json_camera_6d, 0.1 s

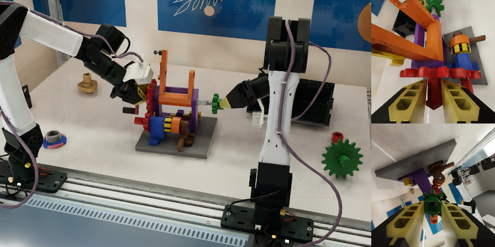R 106 -55 1313, -89 40 21, -17 13 -98, 27. L -112 -78 1347, 72 50 48, -18 81 -56, 22. Camera 756, 0 -85 -52
{"right": {"position": [0.106, -0.055, 1.313], "rotation": [0.416, 0.908, 0.048, -0.172, 0.130, -0.976], "gripper": 0.027}, "left": {"position": [-0.112, -0.078, 1.347], "rotation": [0.671, -0.318, -0.670, -0.181, 0.805, -0.564], "gripper": 0.022}}

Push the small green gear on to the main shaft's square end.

{"right": {"position": [0.098, -0.057, 1.314], "rotation": [0.403, 0.914, 0.050, -0.173, 0.129, -0.976], "gripper": 0.000}, "left": {"position": [-0.112, -0.078, 1.347], "rotation": [0.672, -0.318, -0.669, -0.182, 0.805, -0.565], "gripper": 0.000}}
